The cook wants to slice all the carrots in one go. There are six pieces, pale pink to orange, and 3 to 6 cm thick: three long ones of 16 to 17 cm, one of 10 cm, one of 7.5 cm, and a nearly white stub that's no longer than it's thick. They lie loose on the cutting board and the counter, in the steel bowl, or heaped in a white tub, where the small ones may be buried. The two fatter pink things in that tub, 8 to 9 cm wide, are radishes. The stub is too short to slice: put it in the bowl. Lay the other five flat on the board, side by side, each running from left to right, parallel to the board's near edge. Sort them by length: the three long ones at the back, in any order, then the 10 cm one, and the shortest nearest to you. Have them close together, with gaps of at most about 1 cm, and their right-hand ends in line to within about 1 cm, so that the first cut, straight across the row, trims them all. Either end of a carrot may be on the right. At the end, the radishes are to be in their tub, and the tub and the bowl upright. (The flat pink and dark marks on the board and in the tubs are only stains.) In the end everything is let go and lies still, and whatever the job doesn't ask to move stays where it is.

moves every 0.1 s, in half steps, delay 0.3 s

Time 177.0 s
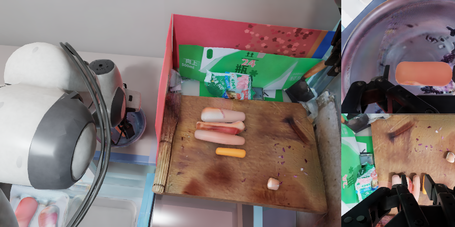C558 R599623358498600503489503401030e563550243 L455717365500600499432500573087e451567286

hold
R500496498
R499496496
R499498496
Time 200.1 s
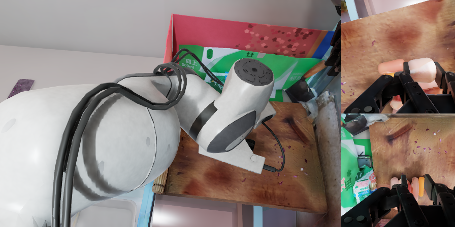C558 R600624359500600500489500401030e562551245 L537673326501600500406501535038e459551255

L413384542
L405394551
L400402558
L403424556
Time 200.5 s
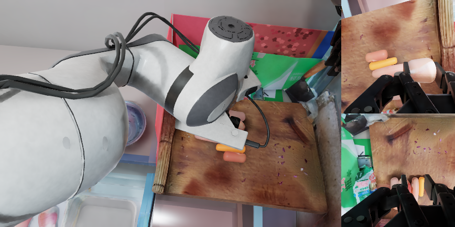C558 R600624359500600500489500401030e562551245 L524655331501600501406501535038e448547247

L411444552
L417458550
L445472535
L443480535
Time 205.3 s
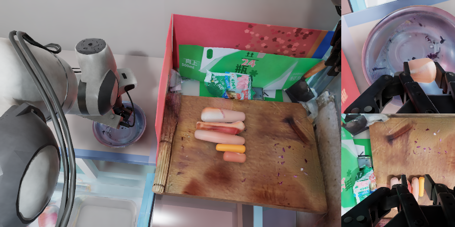C558 R600624359500600500489500401030e562551245 L455696364500600501406500535038e447556273

L502506510
L501502504
hold
L500496498
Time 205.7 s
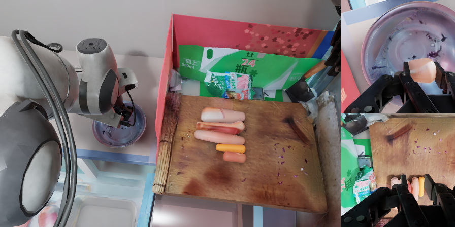C558 R600624359500600500489500401030e562551245 L455697365500600500406500535038e447557275

L499496496
L499496496
L499496494
L499496494
L499496494
L499496494
L499496496
L499496496
L499496496
L500496498
L500514498
L500534498
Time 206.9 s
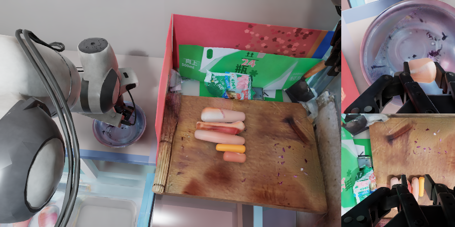C558 R600624359500600500489500401030e562551245 L455698366500600500406500535038e447558276

L500554498
L500566502
L501568506
L502564510
L504556512
L504546514
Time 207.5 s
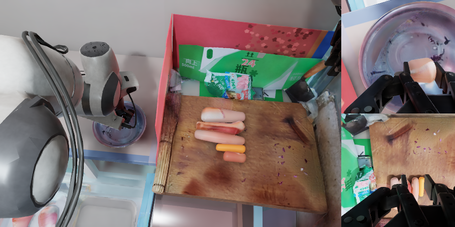C558 R600624359500600500489500401030e562551245 L455701364500600498406500535038e447559277

L504538515
L502536516
L503534518
L503536518
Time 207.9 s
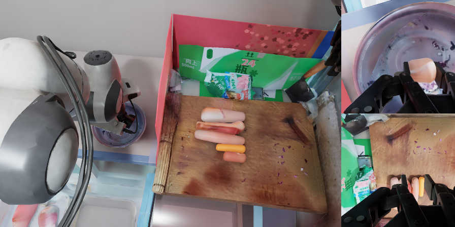C558 R600624359500600500489500401030e562551245 L455708364499600498407500536038e448562281

L503534518
L505530517
L505524517
L505520517
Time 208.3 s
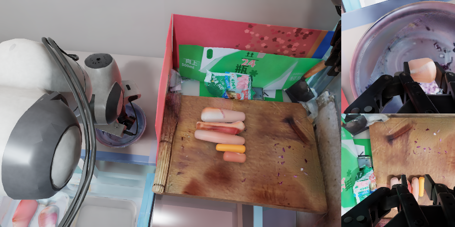C558 R600624359500600500489500401030e562551245 L455710363499600498407500536038e449563282

L502518516
L502518516
L502518512
L502514510
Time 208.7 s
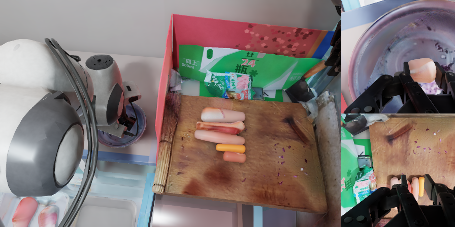C558 R600624359500600500489500401030e562551245 L455712364499600498407500536038e449564283

L501506506
hold
hold
L500496498
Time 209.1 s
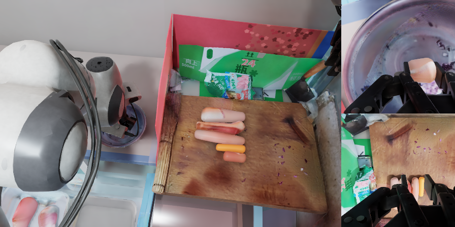C558 R600624359500600500489500401030e562551245 L455714365500600500406500535038e449565285

L500496498
L499496496
L499496496
L499496496
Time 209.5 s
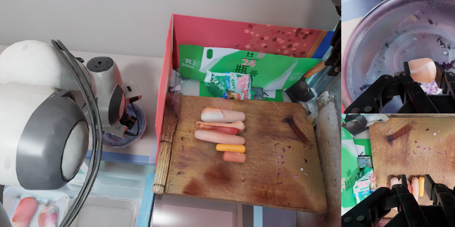C558 R600624359500600500489500401030e562551245 L455714366500600500406500535038e449566286

L499496496
L499496496
L501496496
L501496496500500500516
L499496496500500500516
L499498496500500500516
L499498496500500500511
L499500494
L499500494
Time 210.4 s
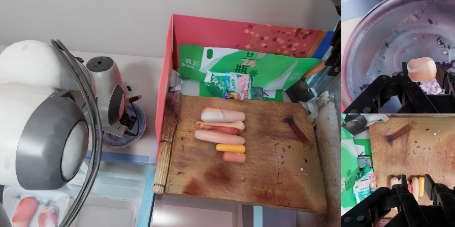C558 R600624359500600500489500401030e562551245 L455714366500600500406500535047e449566285

L499500496
hold
hold
hold
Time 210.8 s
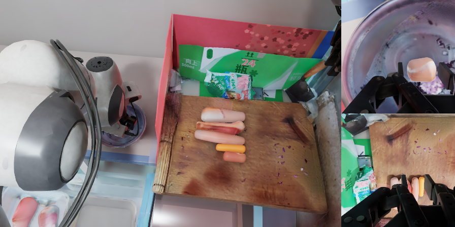C558 R600624359500600500489500401030e562551245 L455714366500600500406500535054e449565285

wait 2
L500474500
L500448500
L493406493
L485374482
L471352472
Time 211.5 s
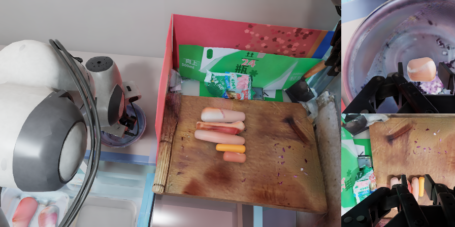C558 R600624359500600500489500401030e562551245 L455713366500600501406500535054e449564284

L464342461
L460342454
L460346450
L469394460496496503500
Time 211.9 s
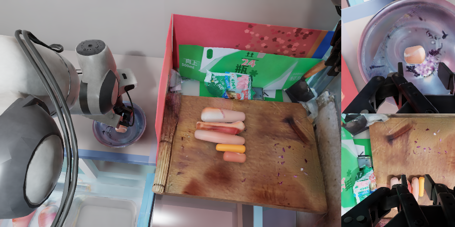C558 R600624359500600500489500401030e562551245 L455699366502600501407501536054e446558276

L479442471498494502500
L487482482497494505500
L490506489497496507500
L491510495495496507500
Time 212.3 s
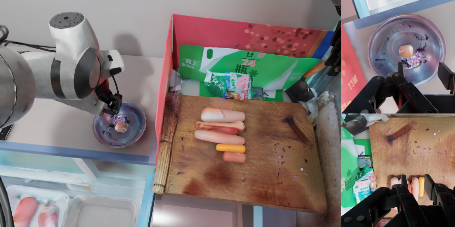C558 R600624359500600500489500401030e562551245 L450674361503600502407502537054e440549259

L492508499497494507500
L494504503497496505500
L497504505
L499502504
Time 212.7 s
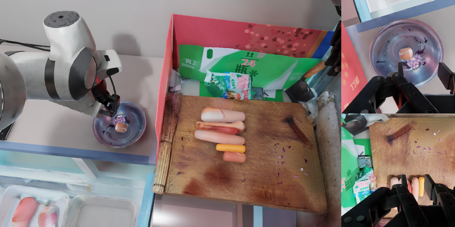C558 R600624359500600500489500401030e562551245 L449673359502600501407502537054e438548256

L499502506
L501500508
L501498506
L501498504
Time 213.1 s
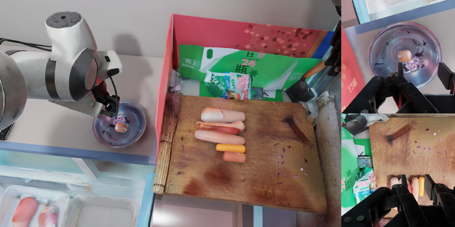C558 R600624359500600500489500401030e562551245 L448674359501600500406501535054e439548256

hold
hold
hold
hold
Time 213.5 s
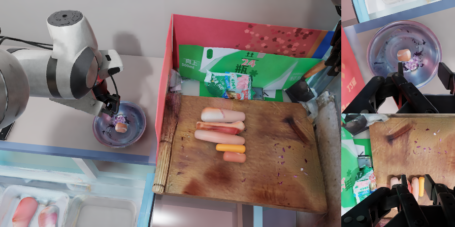C558 R600624359500600500489500401030e562551245 L448674360500600500406500535054e439548257

hold
hold
hold
hold
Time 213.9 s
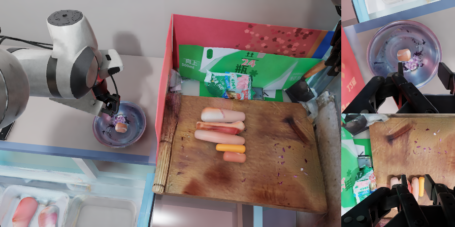C558 R600624359500600500489500401030e562551245 L448674360500600500406500535054e439548257

hold
hold
hold
hold
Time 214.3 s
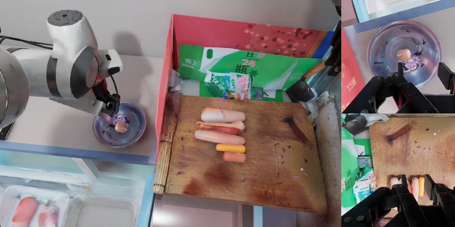C558 R600624359500600500489500401030e562551245 L448674360500600500406500535054e439548257

hold
hold
hold
hold
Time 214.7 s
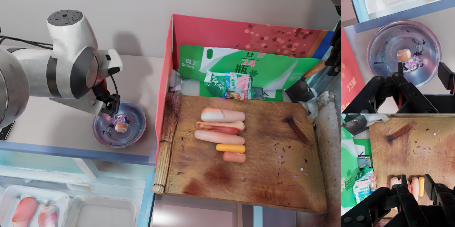C558 R600624359500600500489500401030e562551245 L448674360500600500406500535054e439548257

done
